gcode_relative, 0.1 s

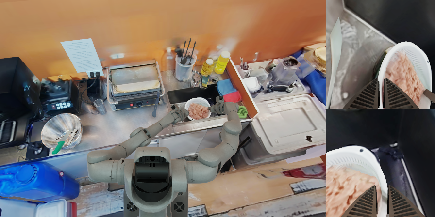R 654 -449 69, 48 13 -87, -1 -99 -15, 21. L 606 -248 71, 52 -40 -76, 37 -69 62, 8. Camera -161 -30 1450, 51 -1 -86, 1 -100 2

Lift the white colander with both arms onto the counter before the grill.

T1 G91 G1 X0.0 Y0.0 Z0.0 A0.0 B0.0 C0.0 S19.7
T2 G91 G1 X1.0 Y0.9 Z0.4 A0.0 B-0.1 C0.0 S4.7
